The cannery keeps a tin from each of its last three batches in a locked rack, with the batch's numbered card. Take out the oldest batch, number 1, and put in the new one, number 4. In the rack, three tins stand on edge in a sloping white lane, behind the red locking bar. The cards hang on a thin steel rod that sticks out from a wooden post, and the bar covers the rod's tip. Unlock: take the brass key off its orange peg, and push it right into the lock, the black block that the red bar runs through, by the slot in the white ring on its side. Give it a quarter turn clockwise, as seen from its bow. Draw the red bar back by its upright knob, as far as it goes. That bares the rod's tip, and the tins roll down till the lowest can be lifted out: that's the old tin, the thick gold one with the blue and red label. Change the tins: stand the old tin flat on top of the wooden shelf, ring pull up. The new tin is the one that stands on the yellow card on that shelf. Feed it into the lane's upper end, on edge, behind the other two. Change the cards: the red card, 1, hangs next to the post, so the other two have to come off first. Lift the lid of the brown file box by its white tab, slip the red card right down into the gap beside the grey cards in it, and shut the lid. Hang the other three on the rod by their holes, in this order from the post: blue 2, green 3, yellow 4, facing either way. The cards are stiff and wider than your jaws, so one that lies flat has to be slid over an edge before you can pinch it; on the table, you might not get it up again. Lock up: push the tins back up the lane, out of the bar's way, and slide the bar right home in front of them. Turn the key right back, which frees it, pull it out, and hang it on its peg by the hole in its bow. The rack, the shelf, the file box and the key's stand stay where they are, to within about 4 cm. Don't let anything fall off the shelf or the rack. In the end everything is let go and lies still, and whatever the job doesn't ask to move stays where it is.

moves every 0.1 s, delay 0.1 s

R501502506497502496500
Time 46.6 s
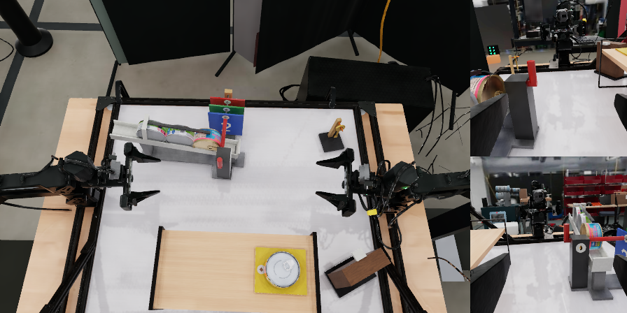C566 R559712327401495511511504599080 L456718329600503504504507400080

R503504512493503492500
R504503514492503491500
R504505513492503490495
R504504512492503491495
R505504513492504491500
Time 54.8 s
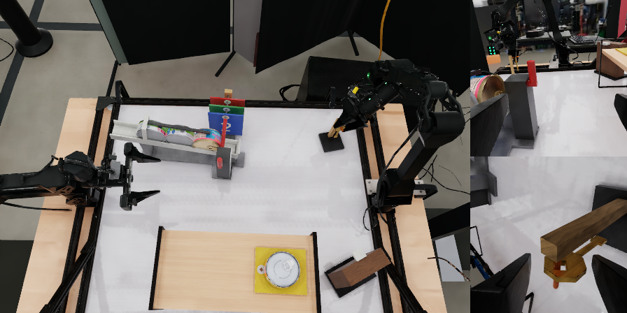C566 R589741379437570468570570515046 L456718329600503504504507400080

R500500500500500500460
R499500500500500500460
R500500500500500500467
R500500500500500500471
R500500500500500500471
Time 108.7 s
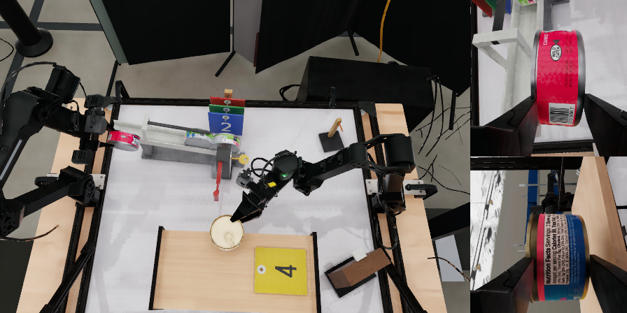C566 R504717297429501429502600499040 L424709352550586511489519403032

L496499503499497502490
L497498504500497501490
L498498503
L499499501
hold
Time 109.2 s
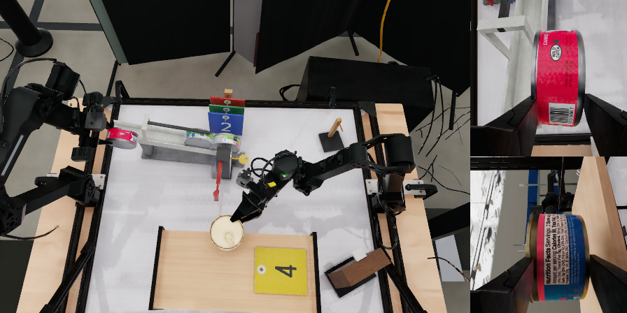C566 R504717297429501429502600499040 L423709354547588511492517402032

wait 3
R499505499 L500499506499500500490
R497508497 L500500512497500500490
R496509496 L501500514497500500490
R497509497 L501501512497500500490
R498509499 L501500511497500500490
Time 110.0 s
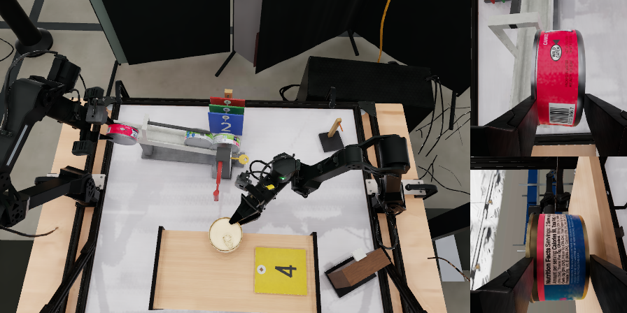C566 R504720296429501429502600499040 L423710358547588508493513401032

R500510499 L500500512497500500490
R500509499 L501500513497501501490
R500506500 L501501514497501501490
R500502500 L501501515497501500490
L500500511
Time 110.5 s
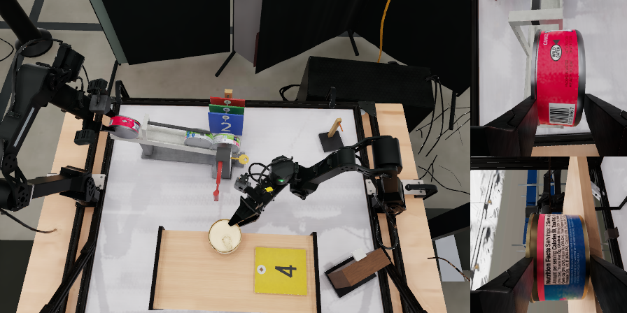C566 R503723296429501429502600499040 L423710364546589503492508401032

R500501500500500500525 L500500506498500500490
R500501500500500500525 L501501503
R501501500500500500522 L501502503
R501501500500500500505 L501502503498500500490
R498501506 L501502503
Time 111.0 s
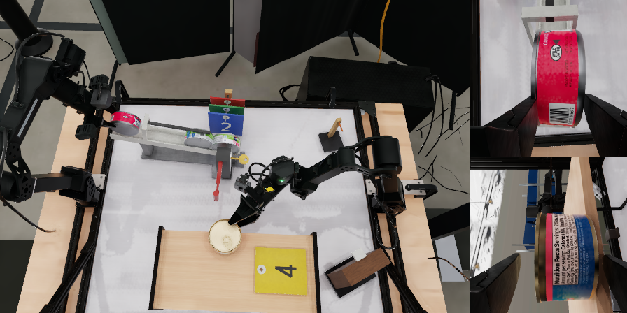C566 R503723296429500429501600499063 L423711367546589501492505400032

R496500510 L501501503
R495500512 L500501502499500500490
R495501512 L500504501
R495501512 L501507501498500500490
R495501512 L502508501
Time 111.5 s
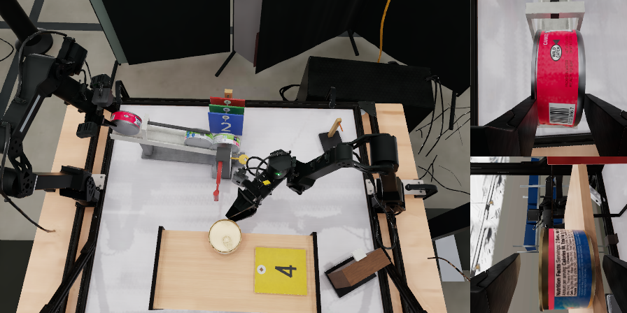C566 R501722301429500430501600499063 L423712368546589499492503400032

R498495506 L501509501498500500490
R500489500 L501511501497500500490
R501486499 L502512500497500500490
R501487499 L502512500497500500490
R500493500 L501507500
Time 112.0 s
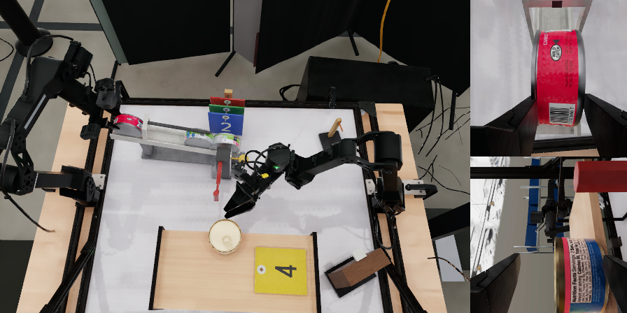C566 R500718304429500430501600499063 L424717369546589495492499400032

R500493500 L505503500
R500491499 L509502499
R500494499 L507502499
R500497496 L506502499
R500500492 L506502499
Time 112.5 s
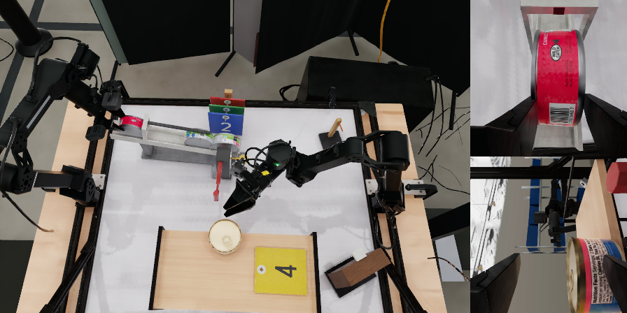C566 R500714303429500430501600499063 L426719368546589494492498400031

R500501490 L506502500
R500502492 L505502500
R500501493 L503501500
R500501493
R500500492
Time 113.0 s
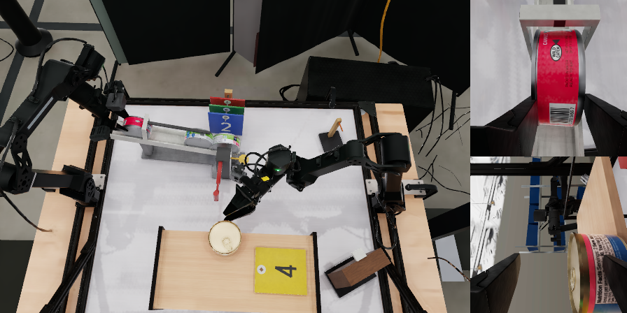C566 R500714300429500429501600499063 L429719368546589494491498400031

R501501493
R501501494
R500502495
R500501496
R500501496
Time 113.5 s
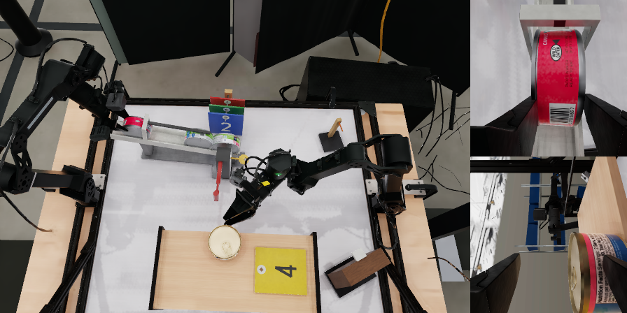C566 R500714297429500429501600499063 L429719368546589494492498400031

R500501496
R500501495
R500501494
R500502494
R500501494
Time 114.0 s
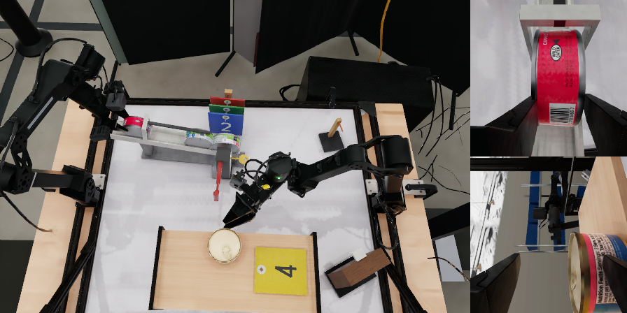C566 R500714295429500429501600499063 L429719368546589494492498400031

R500501495
R500501497
hold
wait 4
R502501505 L500501500500500500520
R503500511 L500501500500500500520
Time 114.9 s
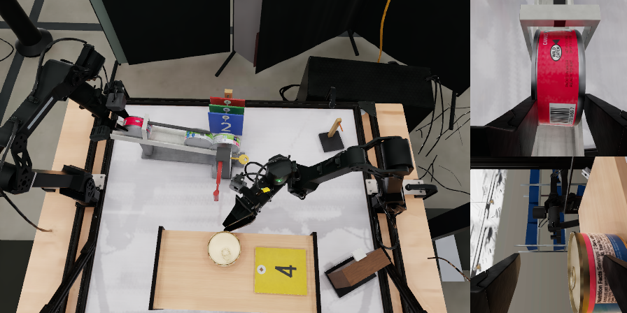C566 R500714293429500429501600499063 L429719368546589494492498400032

R503501512 L500500499500500500517
R503501510
R507499506501501499500
R511498505502502498500
R514499504502503498500
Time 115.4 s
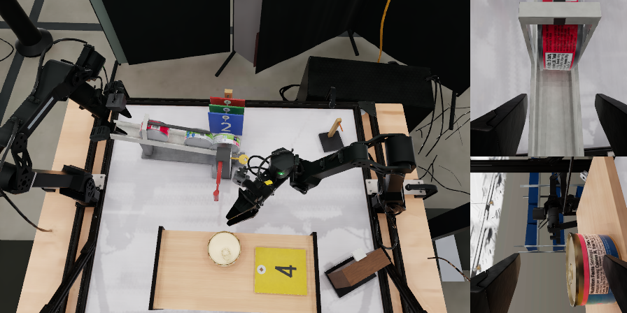C566 R502714298429502430502600500063 L429720368546589494492498400050

R514499504502503498500
R514498503502504498500 L499494500
R514498501502504497500 L497488500
R514499500502504497500 L497485501
R513498499502503498500 L498486501
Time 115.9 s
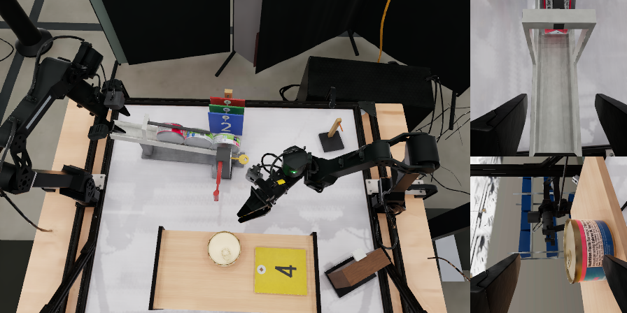C566 R510713299425507434506600504063 L428717368546589495492498400050

R513498500503504498500 L498486501
R514498498503504497500 L498487500
R514498499502504497500 L497487500
R514498499502503497495 L504490502501499500500
R514498499502504498495 L510492503502499501500
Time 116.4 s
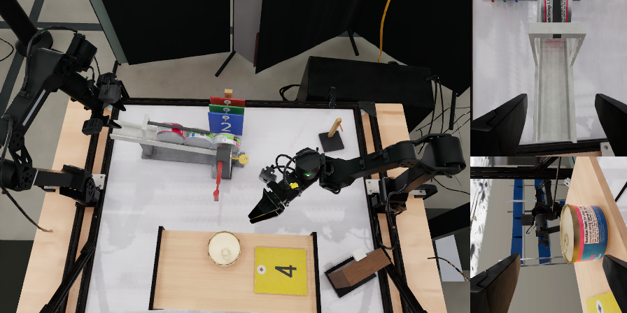C566 R516712298422513439511599508063 L427710369546589495492498400050

R514498498503504498500 L513493504503499501500
R513499498503504497500 L512493505503499500500
R513497498502503497500 L512495505503498500500
R514498499502504497500 L513498505503498500500
R514498498502504498500 L515498505503498500500
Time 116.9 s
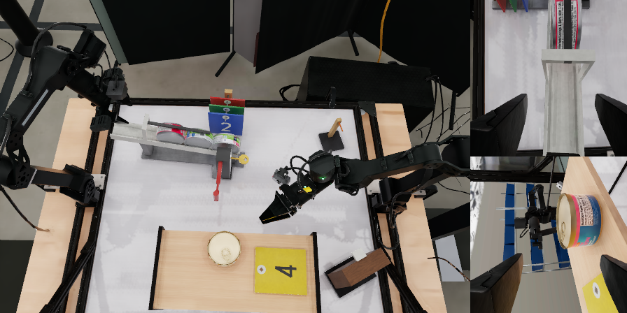C566 R523710297419519445516598511059 L433707371545589500494503400050

R513498499502504498500 L514498505503498500500
R514498499502503498500 L513498505503499501500
R514499498503503497500 L513499505503499501500
R514499498503503497500 L514499504503499500500
R514499498502504498500 L514499504503498500500
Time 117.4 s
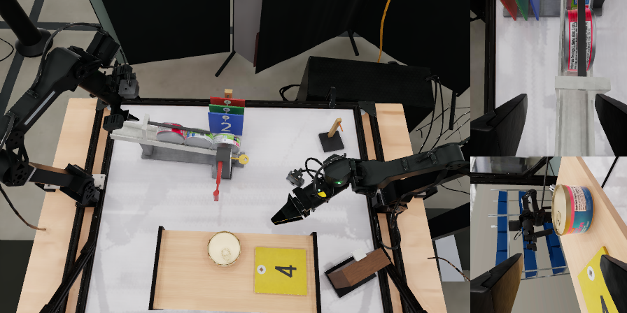C566 R530709296417525450520597515059 L440707373544590506496508400050

R514499499502504498495 L514499505503498500500
R514500499502503498495 L514499505503498501500
R514499499502503497500 L514500505503498501500
R514500498502503497500 L514500505503498500500
R514499498502502498500 L514500505503499500500
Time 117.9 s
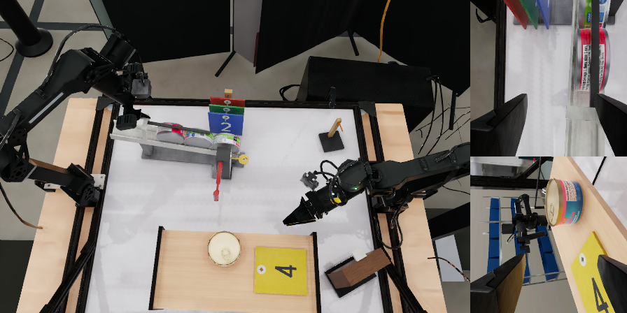C566 R538708295416530456525595518055 L447707375543590512499513401050

R514500499502502498500 L514499505503499500500
R514501499502503498500 L514499505503499501500
R514501498501503498500 L514500504502499501500
R514500499501503498495 L514501504502499501500
R515501498501502498495 L514500505502498500500
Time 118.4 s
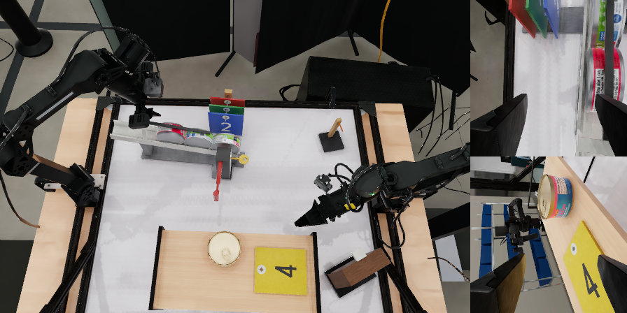C566 R545708294415534460528594520054 L454707377541590516500518402050

R515501498502501498500 L514500505502499501500
R513502499502502498500 L513500505502499501500
R513502499 L514502504
R514502499501502499500 L514502504501499501500
R515502499501502498500 L514502504
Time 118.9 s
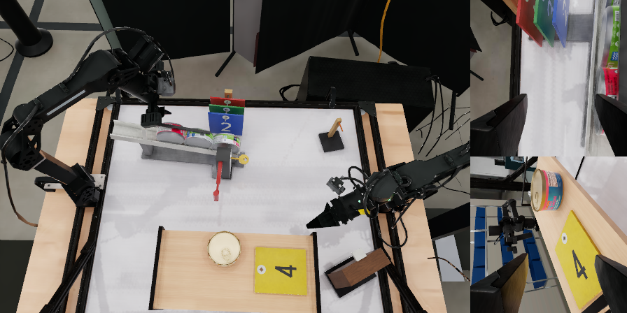C566 R552709293415537463531592522051 L461708379540590520501521402050

R514502499 L514502504501499501500
R513503499501501499495 L514503504501500502500
R514504499501501498495 L513504504500501503500
R514504499502501498500 L513504504
R513504500 L513503503499500502500
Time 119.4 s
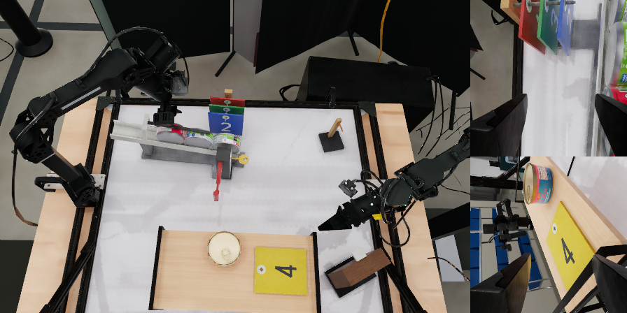C566 R559710293415541466534591524047 L468709381537591520501521402050

R514503499501501499500 L513505503498500503500
R514505499 L513506503498501503500
R514505499501500499500 L512507503497502503500
R513505499501500498500 L512506503497502503500
R514505499501500498495 L512507502497501504500
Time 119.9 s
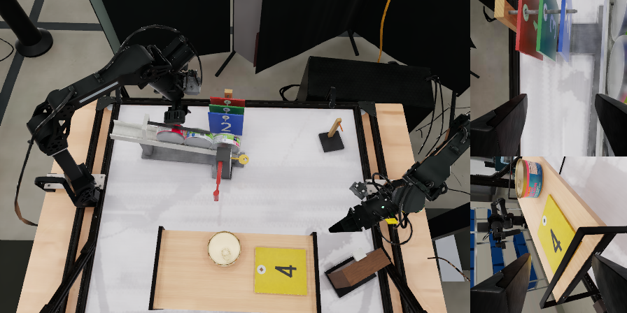C566 R566712292416543467536590526047 L474712383532593516499518402050

R514505499501499499495 L512507502497501503500
R513505499 L512508503497502503500
R513505499501499499500 L511507503497502503500
R514505499 L512507502498501503500
R514505500500498499500 L513506502498501502500
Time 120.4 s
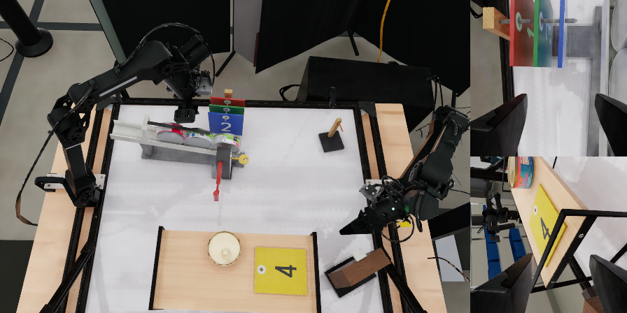C566 R573714292417544466536589527042 L480716384527596511495512401050

R514504499500497499500 L513507503499501502500
R513505500501498499500 L512507503499501502500
R513505499501497499492 L512506503499501502500
R513505499500497500492 L513505502
R513506499500496499495 L513505503500500502500
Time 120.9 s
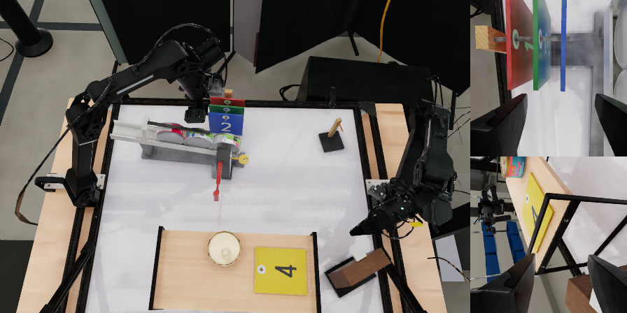C566 R580716291419546462536588529037 L486720385524597508493510401050

R513505499500497499500 L512505503
R508503500 L508503502
R507502500500498500500 L507503501500500501495
R508504500500497500500 L507503502500500501495
R509504499500496500500 L507503502
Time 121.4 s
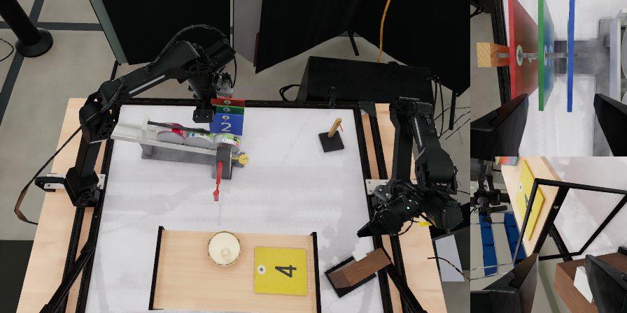C566 R585718291422547458536588532035 L491722386522597508492510401047

R507503499500497500493 L504501501
R506503500500497500493
R506503500500497500500
R506504500500497499500
R506503499500497499500
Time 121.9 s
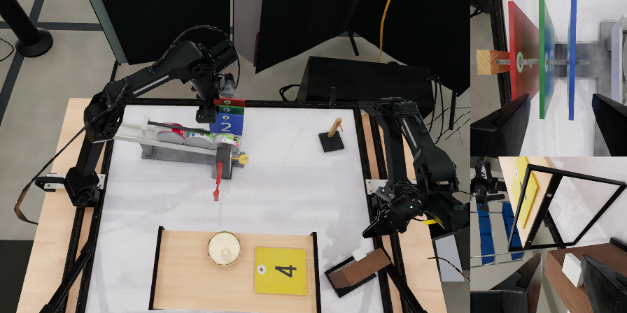C566 R589720291425547454534588534029 L492722387522597508492510401045

R505502499
R503501500
hold
hold
hold
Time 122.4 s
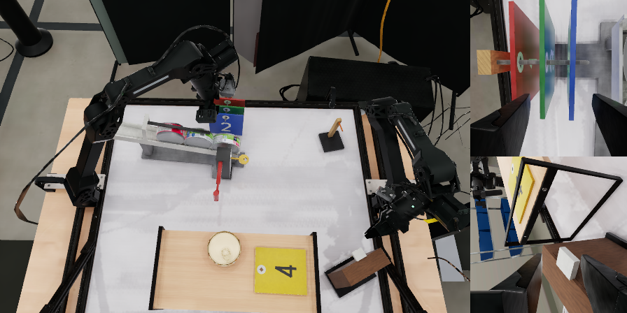C566 R591721291426548452534587535029 L492722387522597508492510401045

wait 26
R500505496500497500500 L502506501500500502500
R500509492500495499500 L503512501500500503500
R500511491500494499500 L504514502500500504500
R501511492499494499500 L503513502500500503500
R498510491499496500500 L504513502500499503500
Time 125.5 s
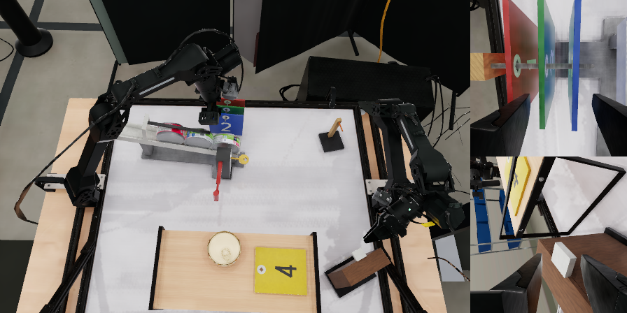C566 R590724288429548448533587536029 L493726387518598508492509401045

R495508490 L504515502500499504500
R494507490 L504514502500500504500
R493507490 L502508501
R492507489 L501502501
R493507490
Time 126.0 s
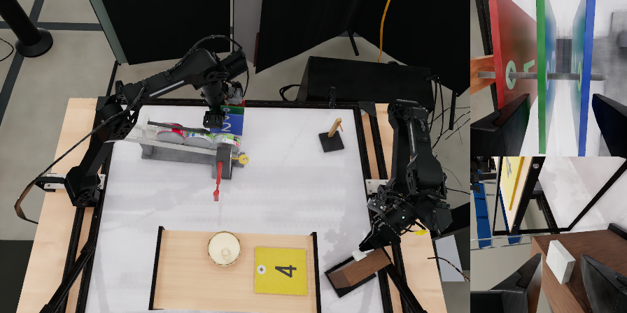C566 R588728283431548446532588536029 L494732388513599508492509401045

R497498493507496503500
R500491497513493507500
R502487497515492509500 L500500500500500500460
R502488496516492509500 L500499500500500500460
R502487496516493509500 L500500500500500500468
